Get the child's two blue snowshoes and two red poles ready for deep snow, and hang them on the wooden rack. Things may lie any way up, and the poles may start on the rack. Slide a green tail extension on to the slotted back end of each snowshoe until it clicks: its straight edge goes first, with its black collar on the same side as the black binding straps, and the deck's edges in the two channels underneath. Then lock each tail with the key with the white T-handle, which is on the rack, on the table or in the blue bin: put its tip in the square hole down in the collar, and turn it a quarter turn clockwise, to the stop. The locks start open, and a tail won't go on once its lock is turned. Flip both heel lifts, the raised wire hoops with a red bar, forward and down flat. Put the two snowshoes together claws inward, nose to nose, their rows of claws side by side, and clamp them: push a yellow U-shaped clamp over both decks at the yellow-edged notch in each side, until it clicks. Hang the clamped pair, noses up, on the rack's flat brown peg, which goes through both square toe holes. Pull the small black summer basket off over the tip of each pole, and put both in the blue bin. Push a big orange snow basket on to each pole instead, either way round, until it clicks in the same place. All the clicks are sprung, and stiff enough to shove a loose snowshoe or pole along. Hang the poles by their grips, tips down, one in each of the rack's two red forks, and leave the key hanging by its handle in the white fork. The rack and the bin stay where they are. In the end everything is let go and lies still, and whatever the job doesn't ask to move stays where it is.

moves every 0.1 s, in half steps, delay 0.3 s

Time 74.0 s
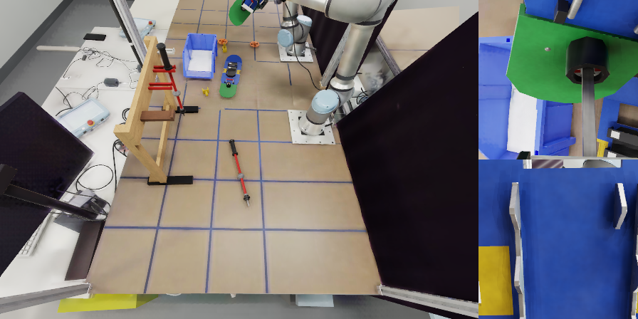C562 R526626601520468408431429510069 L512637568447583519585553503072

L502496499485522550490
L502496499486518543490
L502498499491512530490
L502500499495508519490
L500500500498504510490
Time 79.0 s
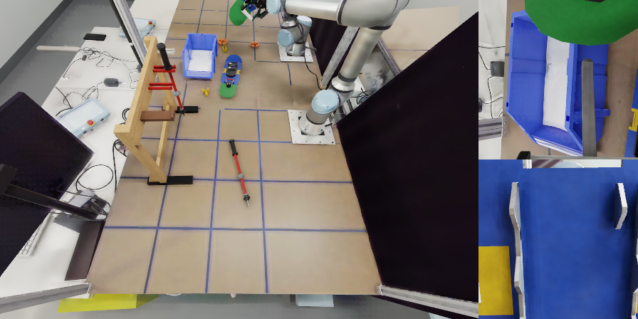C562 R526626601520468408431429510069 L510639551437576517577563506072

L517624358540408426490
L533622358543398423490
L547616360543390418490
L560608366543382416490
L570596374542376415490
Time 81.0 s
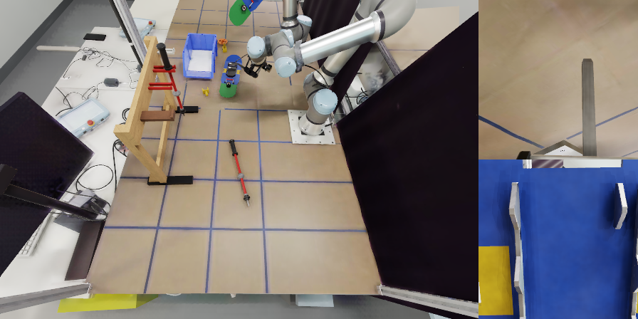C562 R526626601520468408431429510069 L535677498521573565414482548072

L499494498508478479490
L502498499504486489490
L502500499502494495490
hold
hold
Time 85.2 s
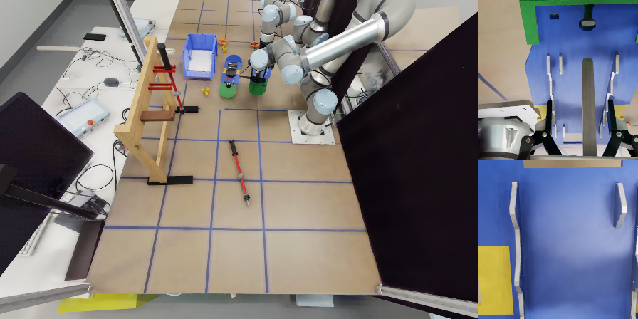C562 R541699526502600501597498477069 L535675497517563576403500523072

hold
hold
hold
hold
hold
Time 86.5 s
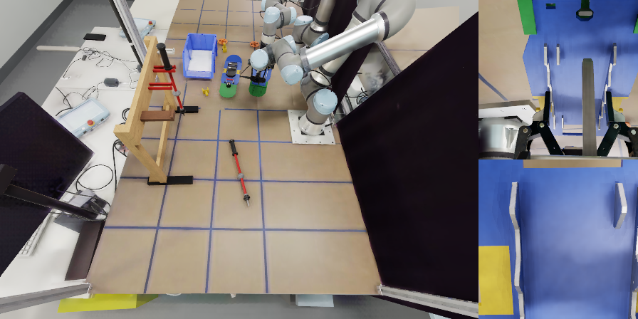C562 R541703525500600498598500478069 L535675497517563576403500523072

R499540498492500501490
R497544499492500501490
R497548499492500501490
R498550501492500501490
R500550500492500501490
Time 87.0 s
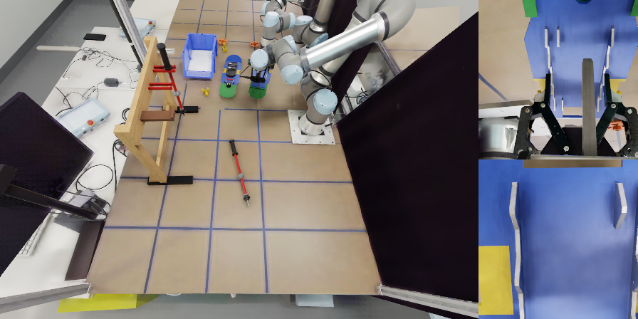C562 R541709524498600493598500478069 L535675497517563576403500523072

R500538500494500501490
R500536500
R500532500
R500528500
R500526500
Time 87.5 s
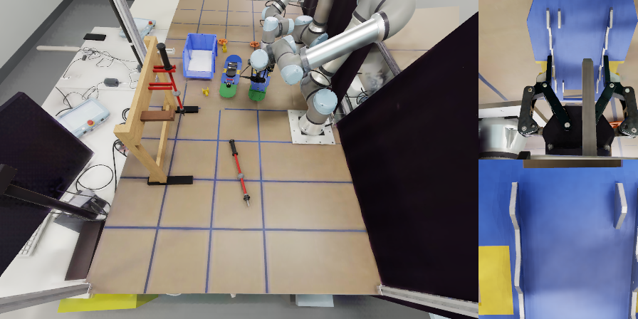C562 R541716524498599489598500478069 L535675497517563576403500523072

R500518500
R500512500
R498508501500500500514
R498504501500500500512
R501504502500500500512
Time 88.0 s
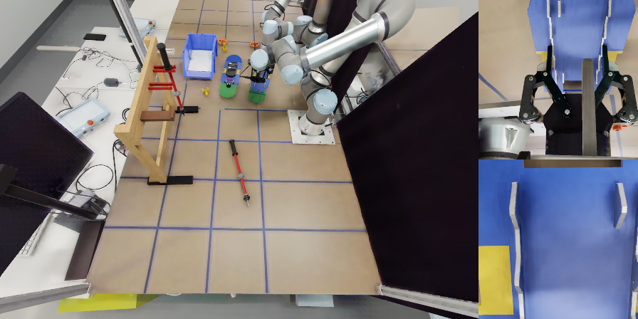C562 R541719524497599488598500478069 L535675497517563576403500523072

R501504502500500500512
R501492502499500498515
R500478500
R500466500
R497454499
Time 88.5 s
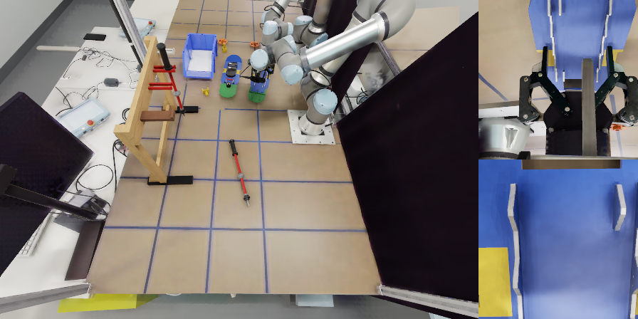C562 R541720524497599488598500478082 L535675497517563576403500523072

R497450499
R497448499
R498448501
R498448501
R500448500
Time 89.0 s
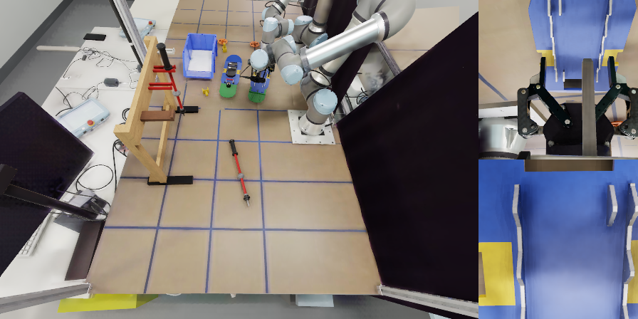C562 R541715524498599488598499478085 L535675497517563576403500523072

R499448498
R499458498
R499470498
R499482498
R499490498
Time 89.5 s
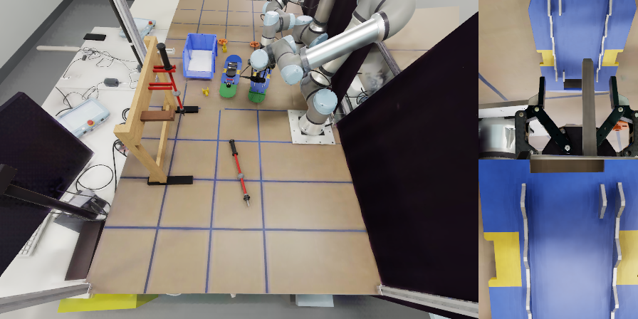C562 R541708525498599488598499478085 L535675497517563576403500523072

R499494498
R499496498
hold
hold
hold
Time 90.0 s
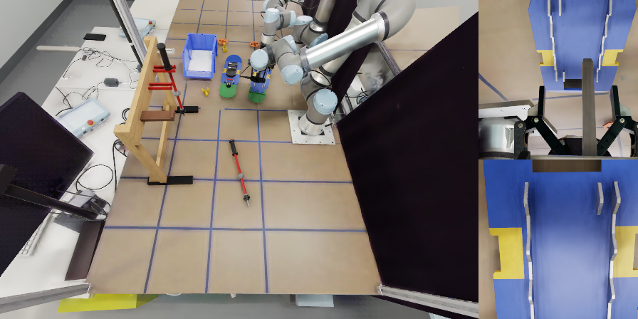C562 R541705524498599488598499478085 L535675497517563576403500523072

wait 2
R477498501503498501500
R416490508507496501500
R333482522512490502500
R254476545517486499500
R287482541514488498500
R261484561516486497500
R268490573515488496500
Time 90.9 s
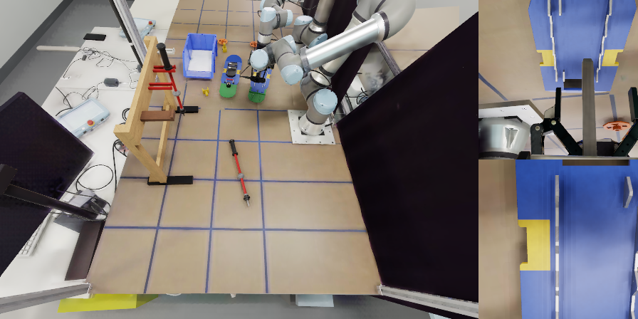C562 R532704525498599490598500480085 L535675497517563576403500523072

R298494571514488496500
R352498557512492497500
R408500539507494497500
R451502523
R476502515
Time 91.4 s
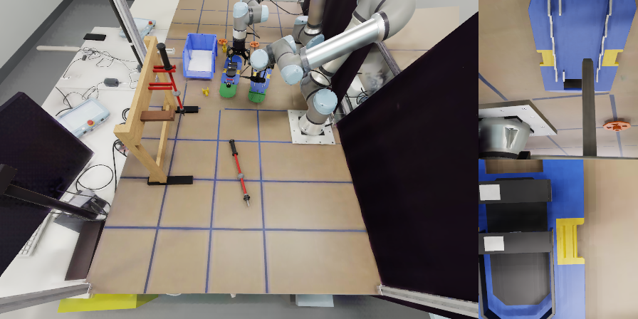C562 R498701533499600498599501486085 L535675497517563576403500523072

R489502509
R494502507
R497502503
hold
hold
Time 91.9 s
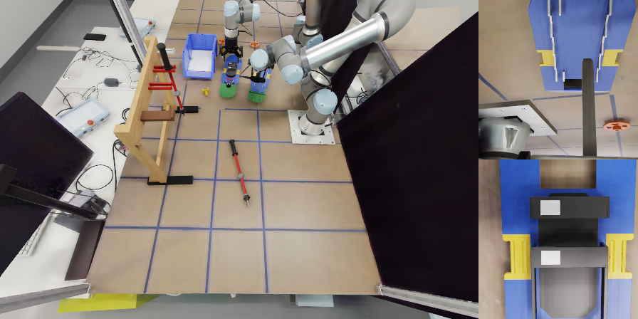C562 R489701536500600500599500489085 L535675497517563576403500523072

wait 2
R502512499
R502524499
R502534499
R504544498
R502546499
R502550499498502501500
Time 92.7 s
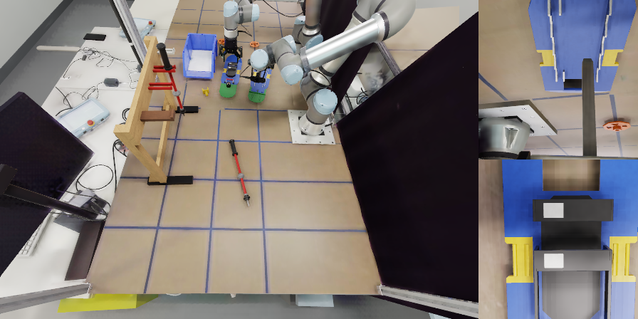C562 R489702537500600500599500489085 L535675497517563576403500523072

R502546499
R502548499
R502548499
R502548499
R502550499
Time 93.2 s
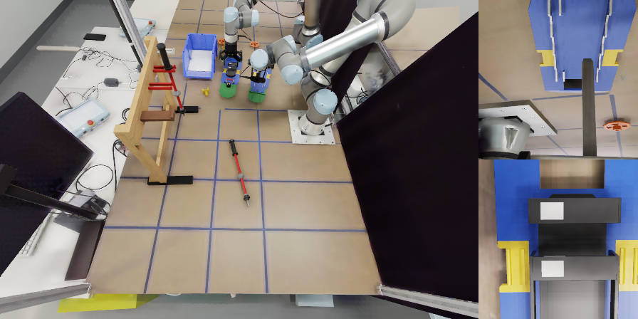C562 R489709537500600500599500488085 L535675497517563576403500523072

R502550499
R502546499
R502540499
R502534499
R502524499
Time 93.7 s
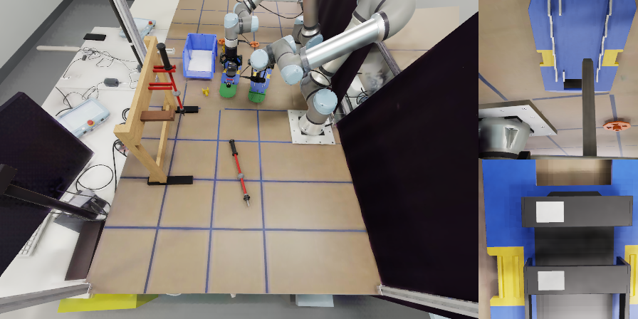C562 R489716537500600500599500488085 L535675497517563576403500523072

R502516499
R502510499500500500460
R502506499500500500460
R502502499500500500460
hold
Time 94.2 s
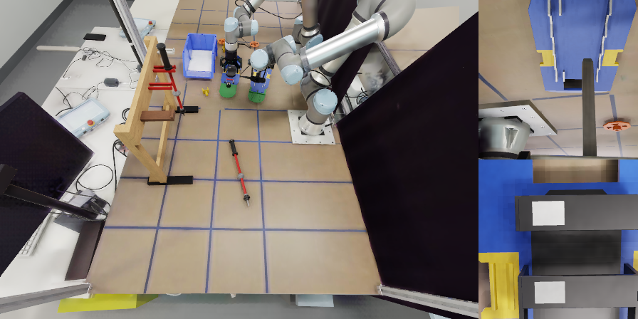C562 R489721537500600500599500488085 L535675497517563576403500523072

R500498500500500500460
R500498500500500500460
R500498500500500500460
R500500500500500500460
hold
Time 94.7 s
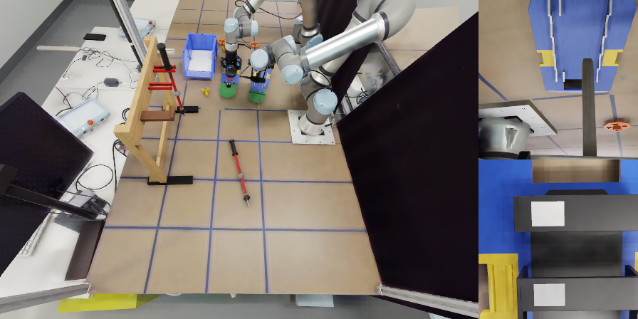C562 R489721537500600500599500488067 L535675497517563576403500523072

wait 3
R500488500
R500474500
R500464500
R497452499
R497448499
R497448499
R497448499
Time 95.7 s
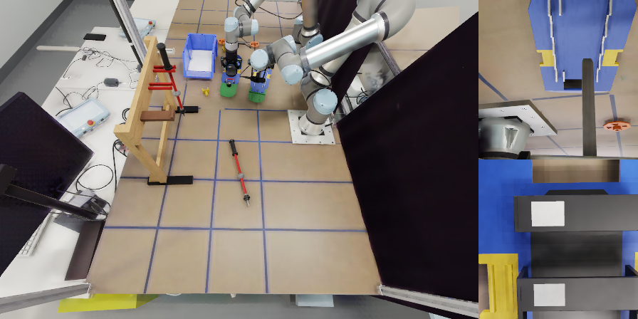C562 R490720537500600500599500488067 L535675497517563576403500523072

R497446499
R497446499
R497446497
R497446497
R497448497
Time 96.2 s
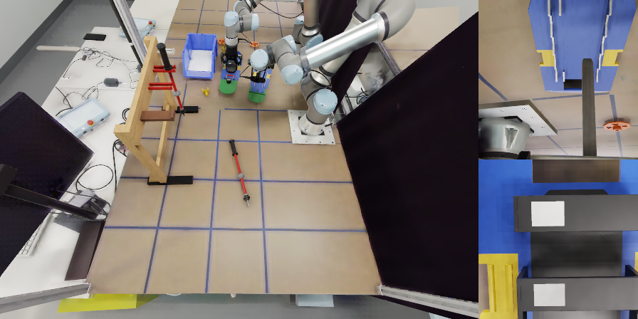C562 R490713537500600500599500488067 L535675497517563576403500523072

R497458499
R497470499
R497480499
R497488499
R497492499
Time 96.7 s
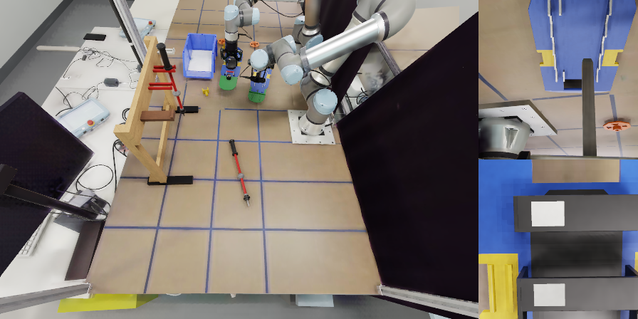C562 R490706537500600500599500488067 L535675497517563576403500523072

R497494499
R497496499
hold
hold
hold
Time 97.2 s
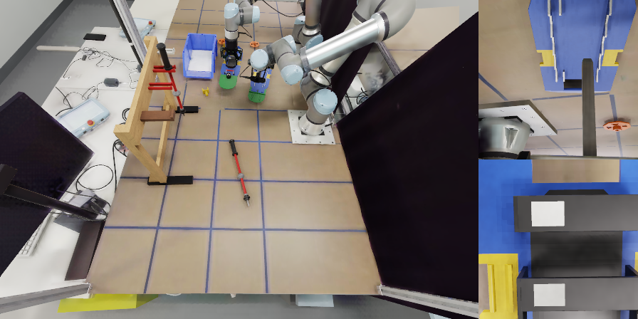C562 R489704537500600500599500488067 L535675497517563576403500523072

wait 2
R529502487
R605500461500506500490
R704502437500512500490
R791508427500516500490
R752508442500514500490
R761516460500516500490
R715516479500512500490
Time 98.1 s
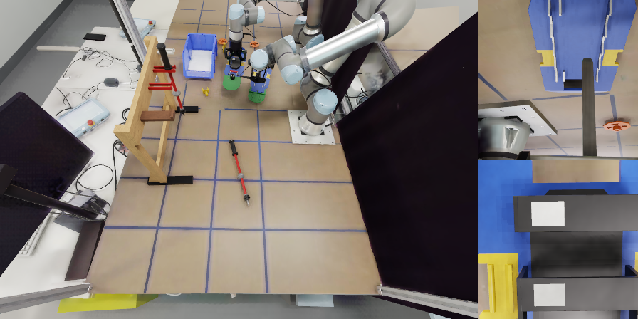C562 R500703533500600500599500486067 L535675497517563576403500523072

R657514489500510500490
R601510496500506500490
R555506501
R527504502
R513502501
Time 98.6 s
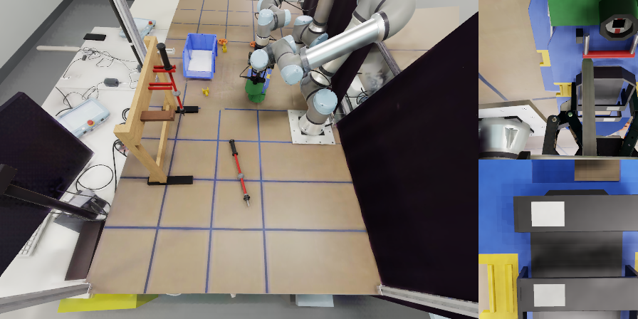C562 R536705526500600499598500479067 L535675497517563576403500523072

R507502501
R503502501
hold
hold
hold
